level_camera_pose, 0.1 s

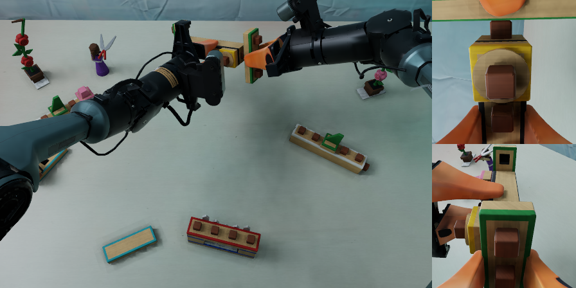R 87 507 461, -78 54 32, 54 31 79, 31. L 3 530 486, 56 30 78, 9 90 -42, 31. Camera 706, 2 88 48, 100 -2 0
R522627365422554532554531579031 L501633371556530578509590458031

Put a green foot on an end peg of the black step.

R522626364422554531553531579000 L501633371556530577509591458000
